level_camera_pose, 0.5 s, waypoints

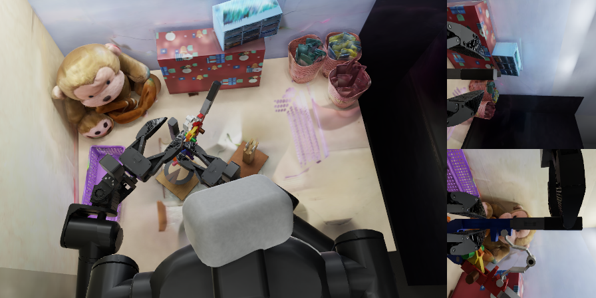R -153 1036 398, -79 2 61, 61 6 79, 18. L -149 896 405, 63 1 78, 78 1 -63, 55. Camera 1266, -2 93 35, 100 2 0
R462759350421502561561506579018 L463724351563501578578501437055

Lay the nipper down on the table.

R462758350421500561561506579000 L459724347563501578578501437056
